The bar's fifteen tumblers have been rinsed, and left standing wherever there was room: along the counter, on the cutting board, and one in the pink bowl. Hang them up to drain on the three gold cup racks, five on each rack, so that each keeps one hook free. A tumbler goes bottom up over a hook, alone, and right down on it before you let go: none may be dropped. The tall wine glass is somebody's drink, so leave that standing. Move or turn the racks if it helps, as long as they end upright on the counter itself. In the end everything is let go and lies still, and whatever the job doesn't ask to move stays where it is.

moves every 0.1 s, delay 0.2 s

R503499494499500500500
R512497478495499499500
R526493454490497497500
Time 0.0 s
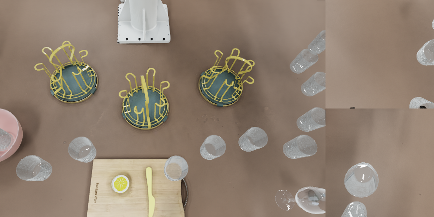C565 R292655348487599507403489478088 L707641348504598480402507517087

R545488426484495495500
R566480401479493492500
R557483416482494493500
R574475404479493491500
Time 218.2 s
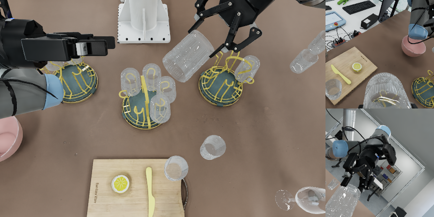C565 R486568309600500505504431427088 L528595332445579473429474566067

L565557565522479482490
L570553571522479481490
L579552581523478478490
L586548588523477476490
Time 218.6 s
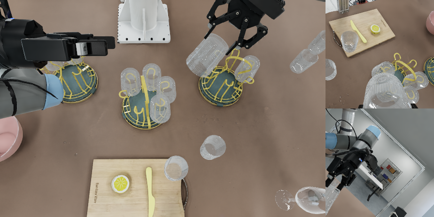C565 R486568309600500505504431428088 L544610347463591481415474545067

L568535570517483481490
L568528570516484481490
L566522569515485482490
L566518569515485482490
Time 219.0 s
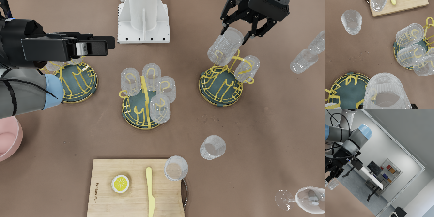C565 R486568309600500505504431428088 L564622368484598494404486524067

L563514566514486483490
L554509557512489485490
L541505544509492489490
L526503529506495492490
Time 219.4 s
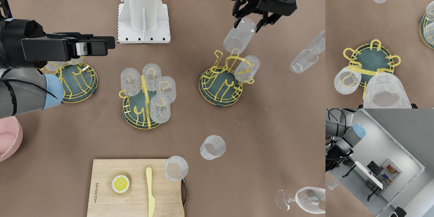C565 R486568309600500505504431428088 L577625382496600503401496513067

L515501518503497495490
L508501510502499497490
L504500505
L502500503
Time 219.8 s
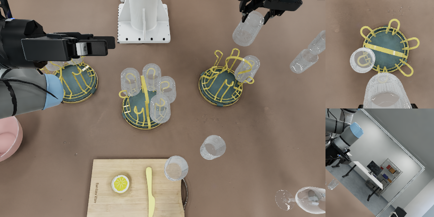C565 R486568309600500505504431428088 L583626388502600508400502508067

L501500502
hold
hold
hold
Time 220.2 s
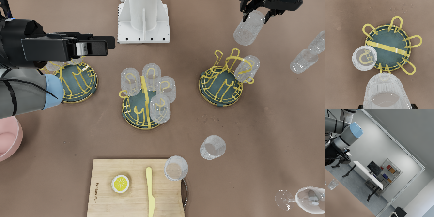C565 R486568309600500505504431428088 L584626389503600509400502508067

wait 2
L500506500
L500512500
L500518499
L501522499
L501518499
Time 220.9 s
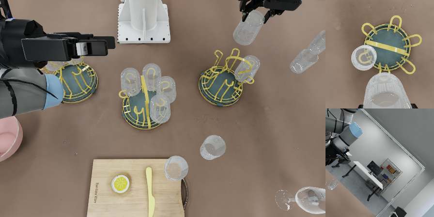C565 R486568309600500505504431428088 L584627389503600508400502509067

L501519499
L501520500
L501522500
L501524500
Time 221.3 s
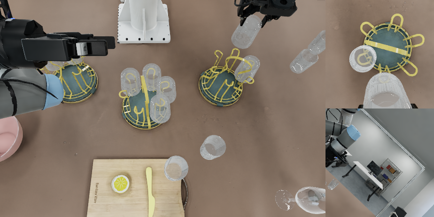C565 R486568309600500505504431428088 L584632389503600508400502509067

L501525500
L501526499
L501525499
L501525499
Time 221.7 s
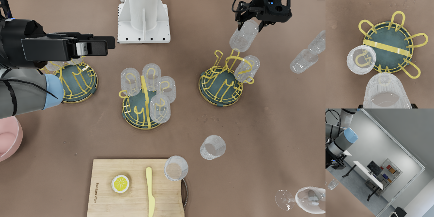C565 R486568309600500505504431428088 L584637389503600508400502509067

L501525500
L501526500
L501526500
L501526500
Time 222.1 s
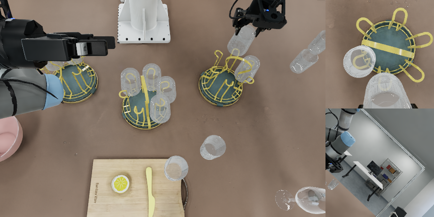C565 R486568309600500505504431428088 L584644389503600508400502509067

L501526500
L501526500
L501526500
L501526500
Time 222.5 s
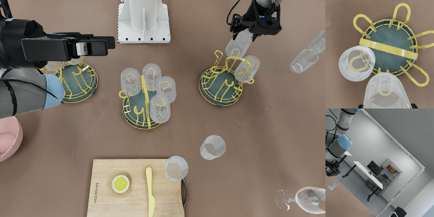C565 R486568309600500505504431428088 L584649389503600508400502509067

L501526500
L501526500
L501526500
L501526499
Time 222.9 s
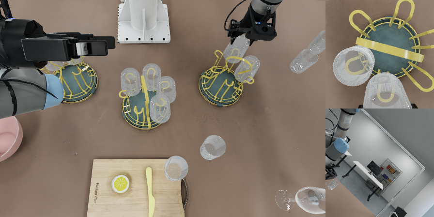C565 R486568309600500505504431428088 L584655389503600508400502509067

L501525499
L501523499
L502520500
L502516500
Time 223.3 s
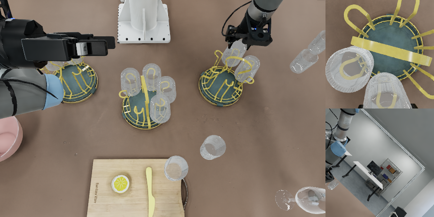C565 R486568309600500505504431428088 L583661389503600508400502509067

L502513500
L501510500
L501508500
L501506500500499500514
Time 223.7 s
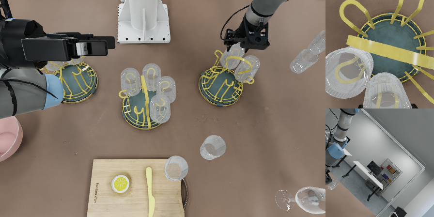C565 R486568309600500505504431427088 L584665389503600508400502509067

L501505500500499500512
L501503500500499500512
L501501500500499500513
L501495500500500500510
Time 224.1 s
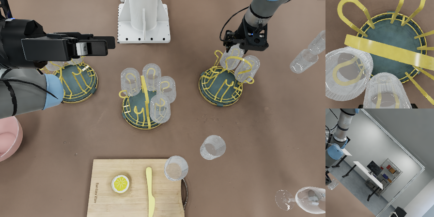C565 R486568309600500505504431427088 L584666389503600508400502509069

L502489500
L502483500
L502478499
L501476499
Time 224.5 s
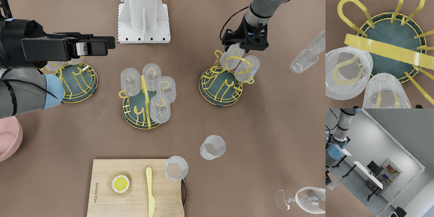C565 R486568309600500505504431427088 L584664389503600509400502509079

L501476499
L501475499
L501475499
L501475499
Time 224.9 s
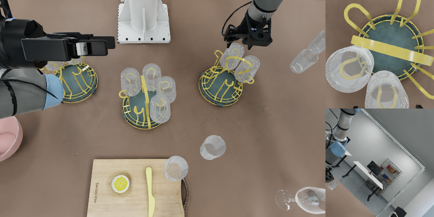C565 R486568309600500505504431427088 L584659389503600509400502509079

L501475499
L501475499
L501475499
L501481499
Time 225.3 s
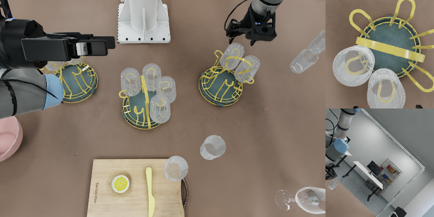C565 R486568309600500505504431427088 L584653389503600509400502509079

L501487499
L501492499
L501496499
hold
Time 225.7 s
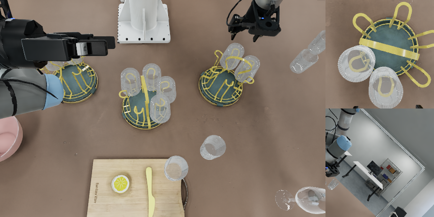C565 R486568309600500505504431427088 L584649389503600509400502509079

hold
hold
hold
hold
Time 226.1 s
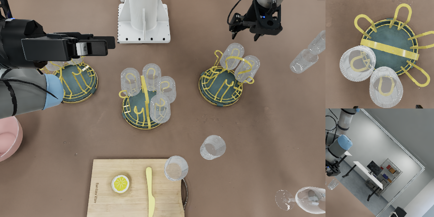C565 R486568309600500505504431427088 L584648389503600508400502509079

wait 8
L510502497500496499500
L540509488499487498500
L584516478498473496500
L635521475496459494500
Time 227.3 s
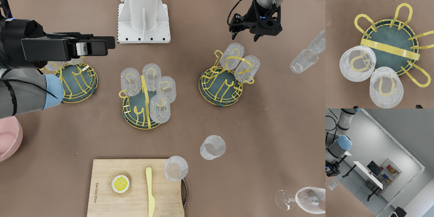C565 R486568309600500505504431427088 L585649388503600509400502507079

L619518480497464495500
L650517491496455495500
L614511498497466497500
L639509513496459497500
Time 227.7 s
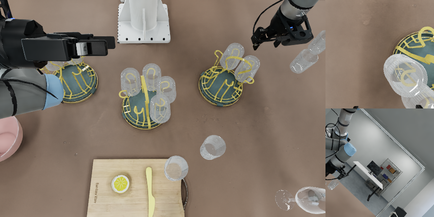C565 R486568309600500505504431427088 L613653383505600507403507477079

L605506514497469498500
L622504529496463498500
L620503541496462499500
L594501536497470500500
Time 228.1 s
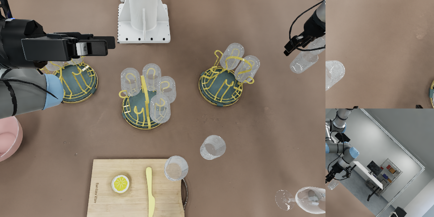C565 R486568309600500505504431427088 L646656386506600506416508446079

L576501534498475500500
L547500523499484500500
L528500514499490500500
L515499508499495500500
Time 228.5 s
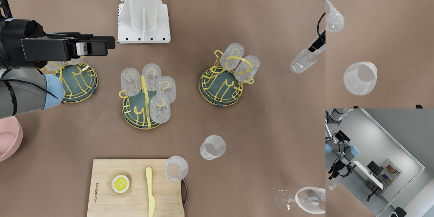C565 R486568309600500505504431427088 L665656394505600505430507429079

L507499504
L503499502
hold
hold
